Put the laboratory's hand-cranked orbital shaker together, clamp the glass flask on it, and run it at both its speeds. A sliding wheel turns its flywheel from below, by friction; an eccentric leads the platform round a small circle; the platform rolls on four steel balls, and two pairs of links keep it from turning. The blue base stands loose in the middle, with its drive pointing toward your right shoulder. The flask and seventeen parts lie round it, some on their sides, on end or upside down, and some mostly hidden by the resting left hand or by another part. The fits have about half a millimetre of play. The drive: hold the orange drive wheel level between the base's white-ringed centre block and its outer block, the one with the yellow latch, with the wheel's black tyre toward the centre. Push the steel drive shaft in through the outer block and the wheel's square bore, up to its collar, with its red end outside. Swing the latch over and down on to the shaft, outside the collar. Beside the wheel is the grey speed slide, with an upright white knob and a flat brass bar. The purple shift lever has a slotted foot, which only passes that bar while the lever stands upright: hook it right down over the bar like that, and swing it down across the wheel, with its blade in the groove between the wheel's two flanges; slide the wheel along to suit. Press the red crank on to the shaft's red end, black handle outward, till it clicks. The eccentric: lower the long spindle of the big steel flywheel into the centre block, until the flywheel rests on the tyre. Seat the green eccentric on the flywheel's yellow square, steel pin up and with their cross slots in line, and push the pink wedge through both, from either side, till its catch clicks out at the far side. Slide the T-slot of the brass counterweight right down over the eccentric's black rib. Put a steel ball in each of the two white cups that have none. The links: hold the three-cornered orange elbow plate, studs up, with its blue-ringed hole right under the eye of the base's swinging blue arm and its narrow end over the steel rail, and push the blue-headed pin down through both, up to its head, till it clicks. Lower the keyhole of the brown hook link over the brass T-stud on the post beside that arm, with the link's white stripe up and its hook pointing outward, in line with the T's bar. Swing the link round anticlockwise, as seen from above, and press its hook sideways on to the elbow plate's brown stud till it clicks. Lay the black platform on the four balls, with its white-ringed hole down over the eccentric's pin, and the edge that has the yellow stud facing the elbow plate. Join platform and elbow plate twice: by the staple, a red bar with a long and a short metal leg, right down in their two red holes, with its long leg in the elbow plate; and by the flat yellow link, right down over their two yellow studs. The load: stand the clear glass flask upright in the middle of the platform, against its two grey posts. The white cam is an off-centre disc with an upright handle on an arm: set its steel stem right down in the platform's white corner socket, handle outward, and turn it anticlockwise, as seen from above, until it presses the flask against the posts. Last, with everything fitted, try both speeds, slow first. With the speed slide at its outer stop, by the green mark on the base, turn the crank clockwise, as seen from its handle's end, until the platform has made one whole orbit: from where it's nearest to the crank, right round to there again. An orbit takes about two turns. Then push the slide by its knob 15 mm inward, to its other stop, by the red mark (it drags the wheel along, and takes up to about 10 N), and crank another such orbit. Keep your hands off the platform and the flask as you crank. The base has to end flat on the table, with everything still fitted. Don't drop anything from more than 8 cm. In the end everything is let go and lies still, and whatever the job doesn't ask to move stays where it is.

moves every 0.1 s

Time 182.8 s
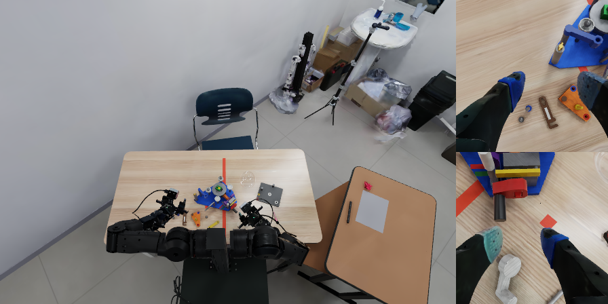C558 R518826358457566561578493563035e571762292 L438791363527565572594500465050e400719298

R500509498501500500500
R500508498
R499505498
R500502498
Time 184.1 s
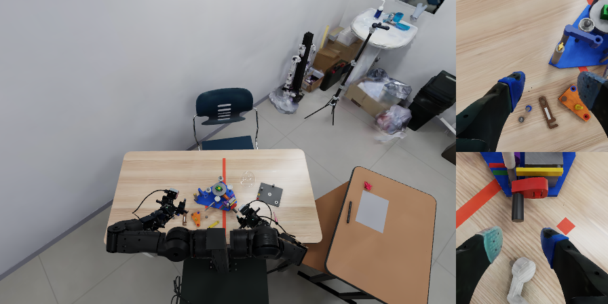C558 R513828355448564556572499569035e569764292 L438791363527565572594500465050e400719298

R490502502499497503500
R492507507
R492507507
R496505505
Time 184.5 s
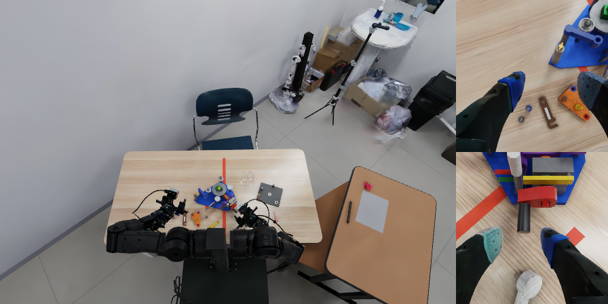C558 R510830357446563555572501570035e567766294 L438791363527565572594500465050e400719298

R497504504
R496504505
R494504505
R495503505
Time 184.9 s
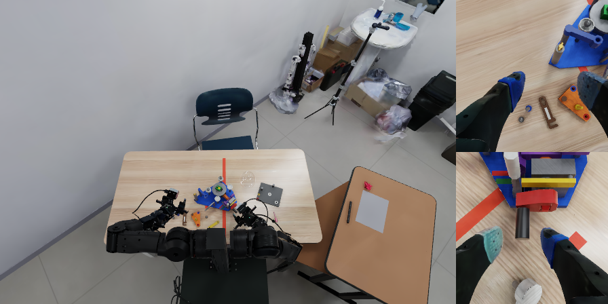C558 R509832358446563555572501570035e565767295 L438791363527565572594500465050e400719298

R496503504
R498502503
R499502502501500500465
R499500501501500500465
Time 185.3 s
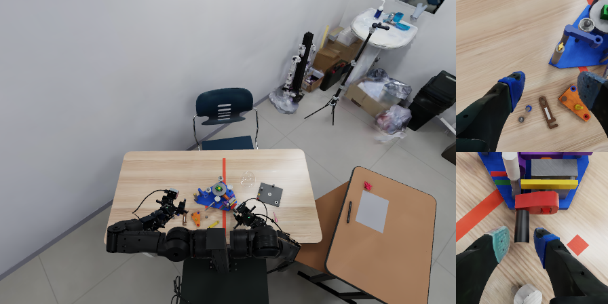C558 R508833359446563555572501570017e564768296 L438791363527565572594500465050e400719298

R499500501500500500478
R499499501500500501489
R499499501500500501489
R499499501500500500489
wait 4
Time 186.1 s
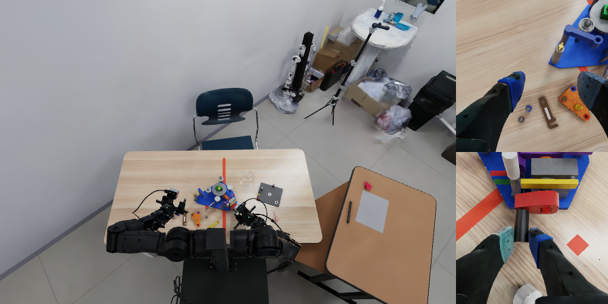C558 R508833359446564555572500570012e564768296 L438791363527565572594500465050e400719298

hold
hold
R499501501500500501509
R498503502
R500505504
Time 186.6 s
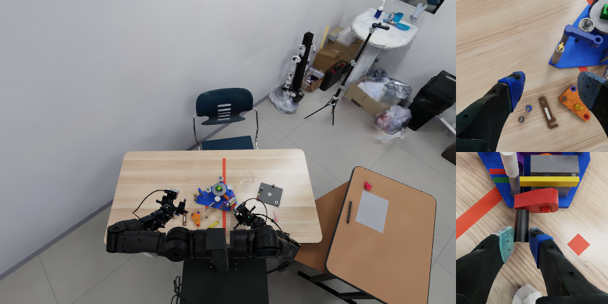C558 R508834359446564555572501570013e563768296 L438791363527565572594500465050e400719298

R501506505
R502506506
R503506506
R504505508
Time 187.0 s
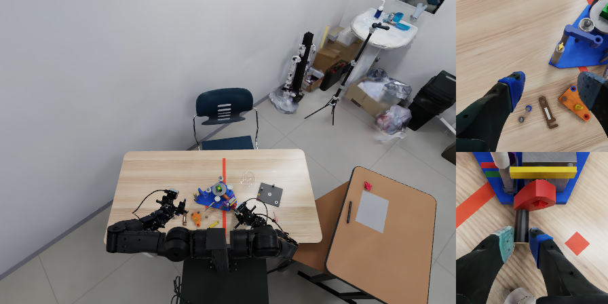C558 R509837360446564554572502570013e562769298 L438791363527565572594500465050e400719298

R505504509
R506502510501501501500
R507500511501502501500
R510500510
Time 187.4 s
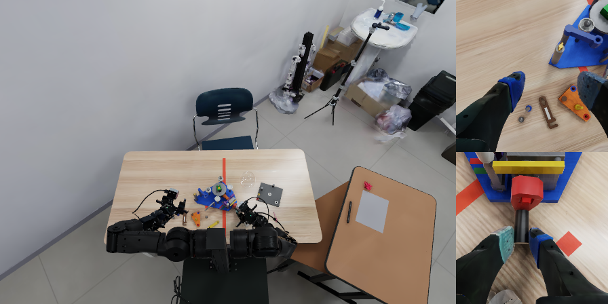C558 R511839362445564554571502570013e562770299 L438791363527565572594500465050e400719298

R513499511501502499500
R514498511
R513498510
R509494509
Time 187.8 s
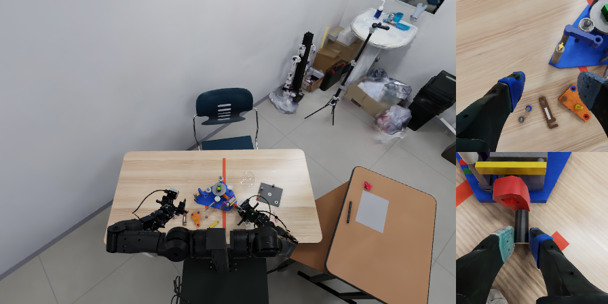C558 R513838365445564554571502570013e562769300 L438791363527565572594500465050e400719298

R507490509
R507491505500501500500
R505494499
R505495497499501500500
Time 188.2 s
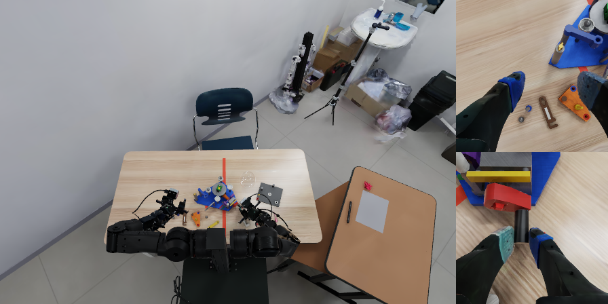C558 R515835366446564555572501569013e564768300 L438791363527565572594500465050e400719298

R505494497
R501493500500500500500
R498493502501499500500
R498496501
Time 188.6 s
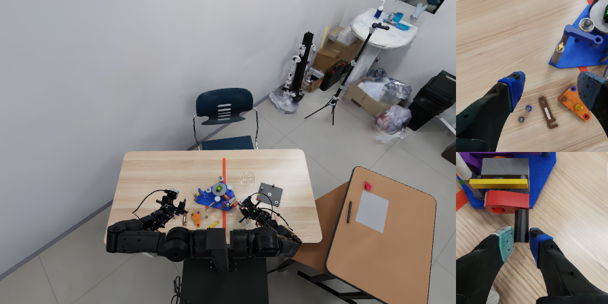C558 R516833367447564555572501569013e565767300 L438791363527565572594500465050e400719298

R499498499
hold
hold
R498500500500499501521
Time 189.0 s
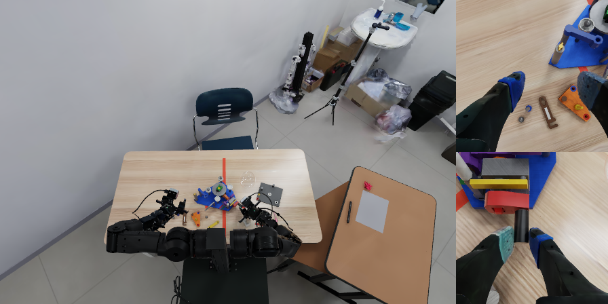C558 R516833367446564555572501569016e565767300 L438791363527565572594500465050e400719298

R498501500500499500521
R500502500500500499514
R503503499
R503503499
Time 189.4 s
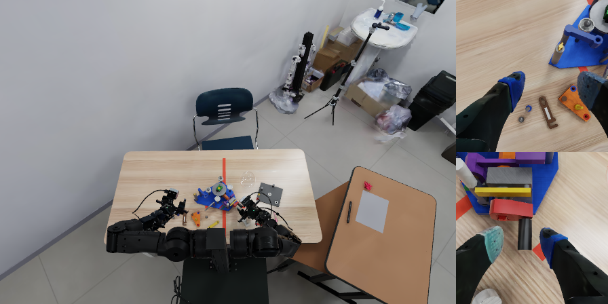C558 R514832367445563555572501570033e565767300 L438791363527565572594500465050e400719298

R503503499
R503503498
R502502499
R502502499
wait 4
R509493492
R518485483498501500500
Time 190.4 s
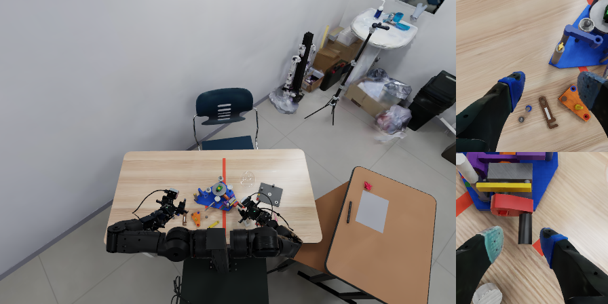C558 R517831365446564555572501570033e567765299 L438791363527565572594500465050e400719298

R526482479495505499500
R526482481492509498500
R526483481490511497500
R528484482490512497500
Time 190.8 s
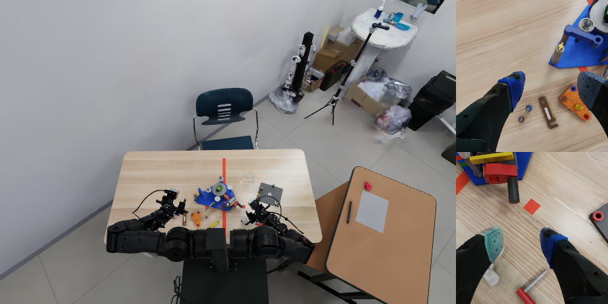C558 R529825358456572554581505559033e575756293 L438791363527565572594500465050e400719298

R517490489494507498500
R518493489494506498506
R524492486492510498505
R523494489493508497500
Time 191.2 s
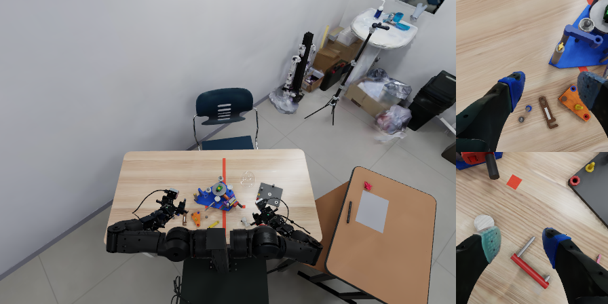C558 R538822354466578552588506548038e580748291 L438791363527565572594500465050e400719298

R521495488493507498500
R527495485491510497500
R523497489493508497500e506484496
R521499489492508498500e504488497
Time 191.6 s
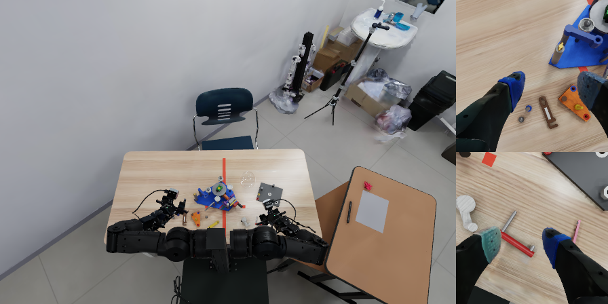C558 R548820349475584548593507536038e583741290 L438791363527565572594500465050e400719298

R526500487490511498500
R532503486488513495500
R530505489489513495500
R517504493493508498500
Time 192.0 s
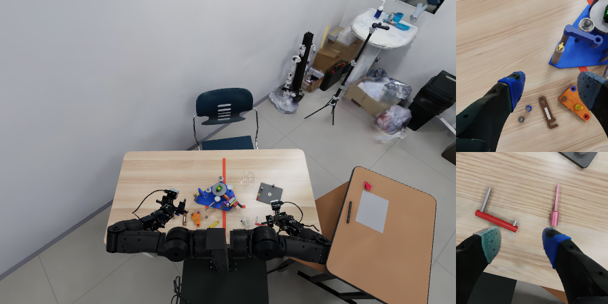C558 R558821345486591538598506519038e584737290 L438791363527565572594500465050e400719298

R516506496493508497500
R516509495492509497500
R513507498494508498500
R506509500496505500500
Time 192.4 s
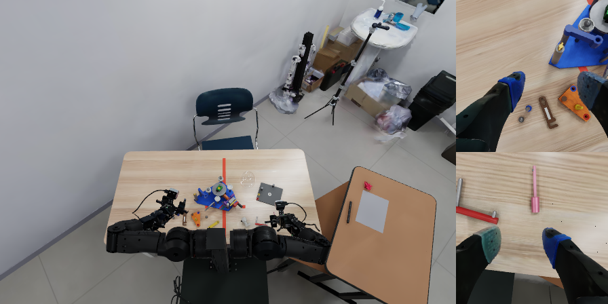C558 R564824343494595531600503509038e584739290 L438791363527565572594500465050e400719298

R502510503498504500500e493520494
R501511502498503500500e493520494
R500508503
R501508502499502500500
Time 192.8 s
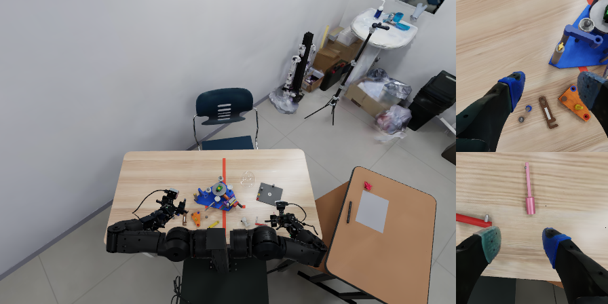C558 R566828344496596529600503505038e582745289 L438791363527565572594500465050e400719298

R500507502
R499508501498501500500
R500507501
R499503502
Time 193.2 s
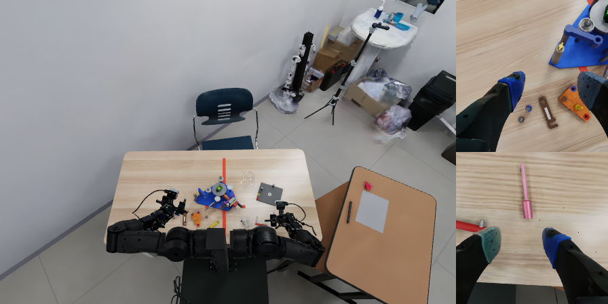C558 R566831344497596527600502503038e580747289 L438791363527565572594500465050e400719298

hold
hold
hold
hold
hold
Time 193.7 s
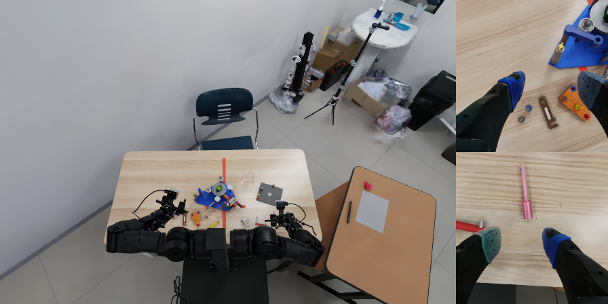C558 R566831344497596528600502503038e580748289 L438791363527565572594500465050e400719298

hold
hold
R500508502500496499489
R501515504500493498489
R502516504500493497493
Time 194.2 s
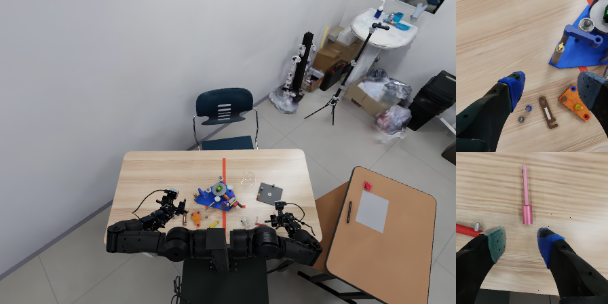C558 R566834345497596527600501510028e579750290 L438791363527565572594500465050e400719298

R503512504500494498500
R501509503500497499500
R501508503
R499507503
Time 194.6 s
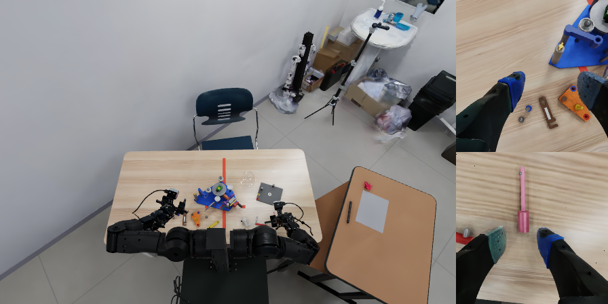C558 R567838346497596526599499513028e577753292 L438791363527565572594500465050e400719298

R500507503
R500506503
R500505502
R500505502
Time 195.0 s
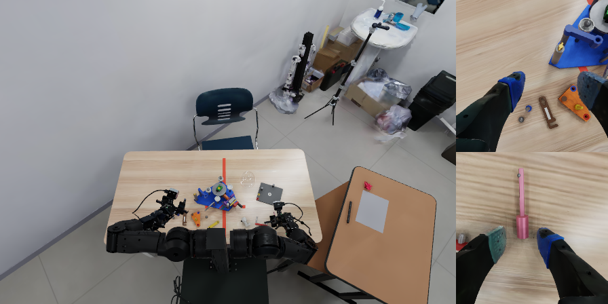C558 R567840346497597526599499513028e576755292 L438791363527565572594500465050e400719298

R500503502501500500472
R500501502501500500472
R500500500501500500485
R500500500501500500491
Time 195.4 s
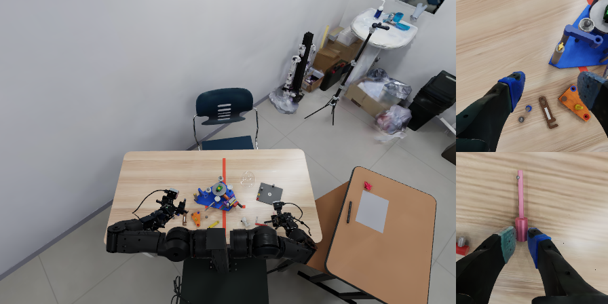C558 R566841347497596527599500513010e576756292 L438791363527565572594500465050e400719298

R500500500501500500491
R501500500500500500491
hold
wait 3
R500486497499500499491
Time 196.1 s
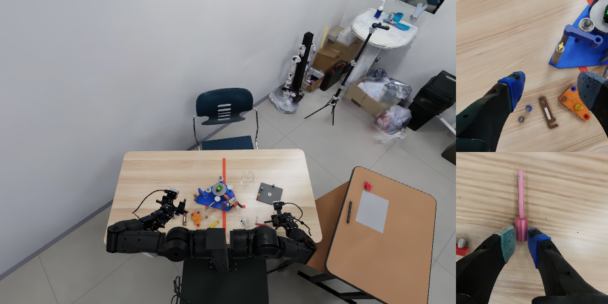C558 R566840347497596527599499514010e576755292 L438791363527565572594500465050e400719298

R500473494498499499491
R484461506500491500491
R469457518502484500491
R460466521503483502491
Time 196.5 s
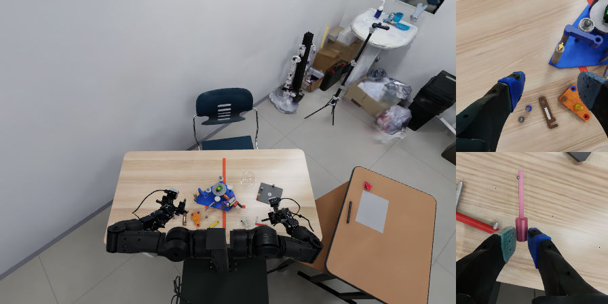C558 R559827349494597525596499526010e580750293 L438791363527565572594500465050e400719298

R464476519502486501491
R467483514500488500491
R476488510501492502491
R476491511502492501491
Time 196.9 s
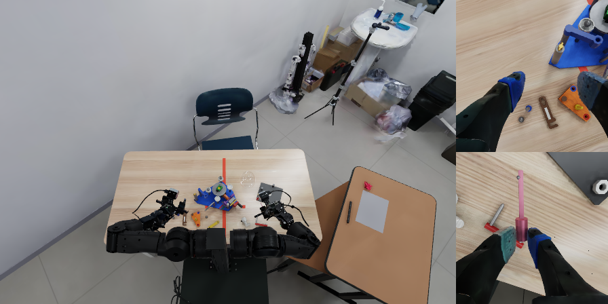C558 R549821354490596525592499539010e578752297 L438791363527565572594500465050e400719298

R471493512500491500491
R461490516501489502491
R476492512501493501491
R477495511501493501491e486515511
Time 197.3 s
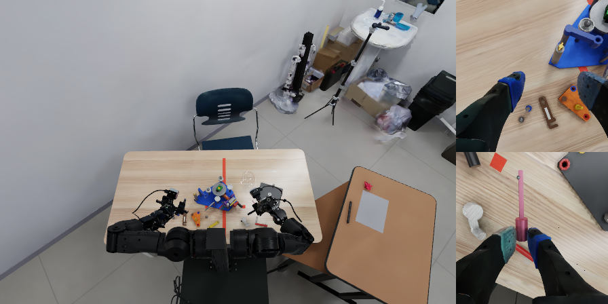C558 R539819358487596524587499549010e574758302 L438791363527565572594500465050e400719298

R471497513500491500491e482518515
R461497516501490502491
R478497512501494500491
R478500510500493500491
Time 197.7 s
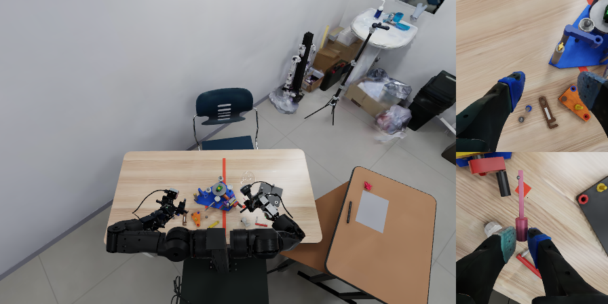C558 R528818363484596522581500558010e567763308 L438791363527565572594500465050e400719298

R474502513500491499491
R463501517500489501491
R478500511500494500491
R480502512501494500491
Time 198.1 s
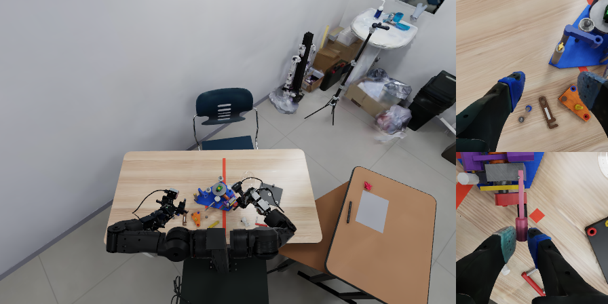C558 R517819368481596521574500567010e560766315 L438791363527565572594500465050e400719298

R478505513500492499491
R471504514500491500491
R478503513500493500491
R485503511500495500491
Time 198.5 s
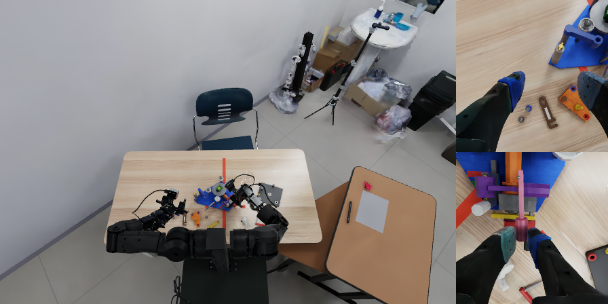C558 R508821372480596518567500574010e553767321 L438791363527565572594500465050e400719298

R488502510501497500491
R489501509
R490500507500498500491e494496510
R491500506e495495510
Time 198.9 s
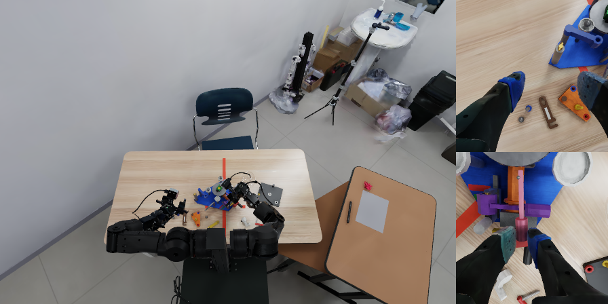C558 R505822375480596518565499576010e549767324 L438791363527565572594500465050e400719298

R493499507501498500491
R492500505
R492500505
R493500505500498501491
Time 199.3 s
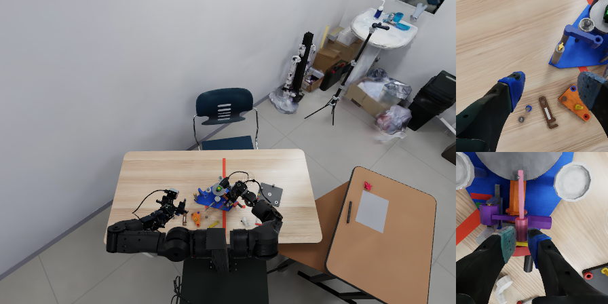C558 R502823376480596517564500577010e547766327 L438791363527565572594500465050e400719298

R496499503
R498498502
R498499501
R498499501
R498499501
R498498501
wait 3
R498500501503499498491
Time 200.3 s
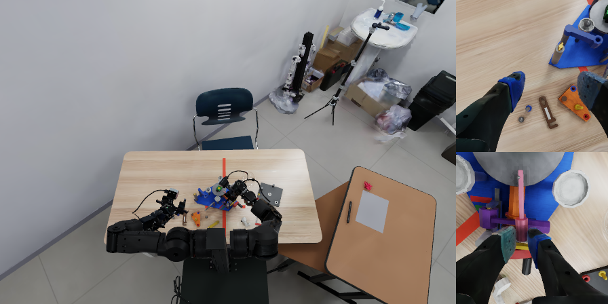C558 R502822377480596518563499578010e547766327 L438791363527565572594500465050e400719298

R497500501505497497491
R494500502503498498491
R494501503
R495501504
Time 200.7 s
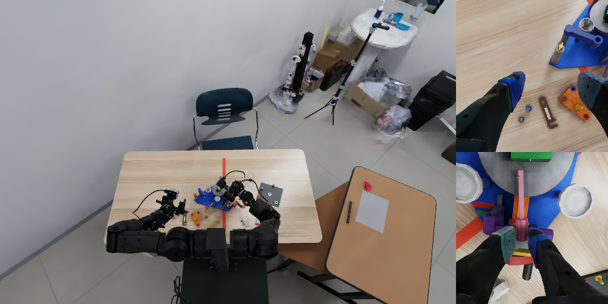C558 R499822378481596520561496579010e545766328 L438791363527565572594500465050e400719298

R498501505
R499501503
hold
hold
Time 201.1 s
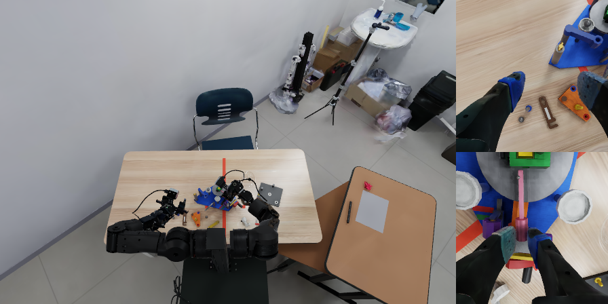C558 R499823379481596520561495579010e544766329 L438791363527565572594500465050e400719298

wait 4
R500500501
R501501501501501500491
hold
R500500501
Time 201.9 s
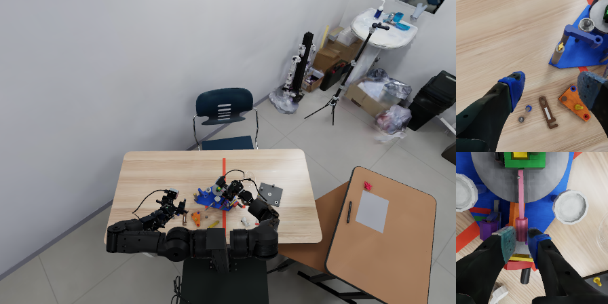C558 R499823379482596521562494578010e544766329 L438791363527565572594500465050e400719298

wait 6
R499500500
hold
R497500502
R496500503
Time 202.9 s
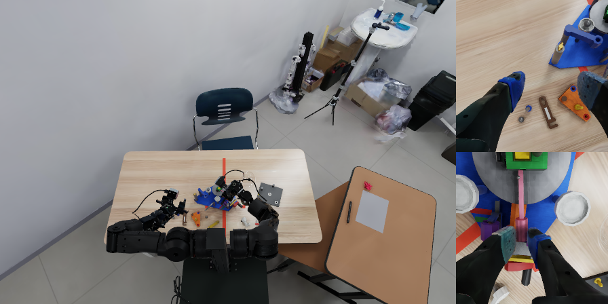C558 R498823379482596521562495578010e543766329 L438791363527565572594500465050e400719298

R495500505
R493499506
R494499505
R493498505
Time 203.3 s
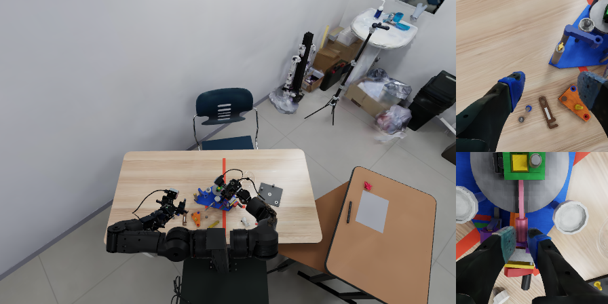C558 R497823381482596521563495578010e541765330 L438791363527565572594500465050e400719298

R493499505
R494499504
R494499504
R493499505
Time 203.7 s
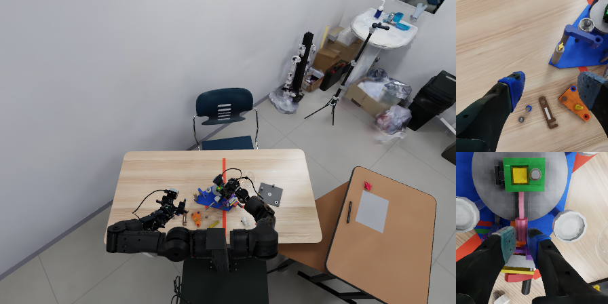C558 R495823382482596521563494578010e539765331 L438791363527565572594500465050e400719298

R493499504
R494499504
R493500505
R494500504
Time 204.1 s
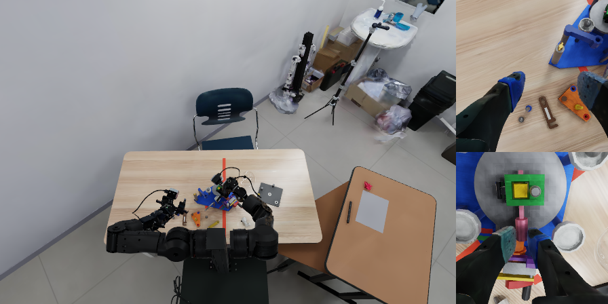C558 R493823384482596521563494578010e536764332 L438791363527565572594500465050e400719298

R494500504
R494500504
R495500503
R498500501
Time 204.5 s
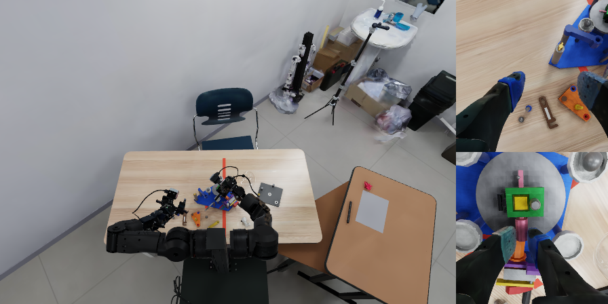C558 R491823385482596521563494578010e534763334 L438791363527565572594500465050e400719298

Re501496504
Re501496504
hold
hold
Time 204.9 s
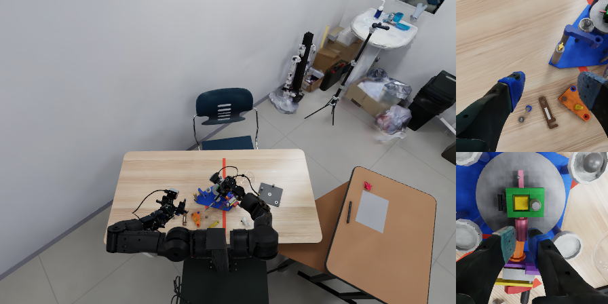C558 R491823385483596522562494579010e535763334 L438791363527565572594500465050e400719298

hold
R500500499500500500514
R501500498499501501512
R501500498499501501509
R502501499
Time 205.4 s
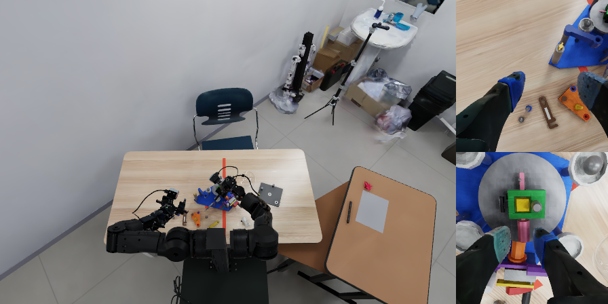C558 R490823385481596522562494578020e535763334 L438791363527565572594500465050e400719298

R502501498
R501501498
R501501498
R501501499
R503488497 L497505499496494499519
R505474495 L493511498491487498519
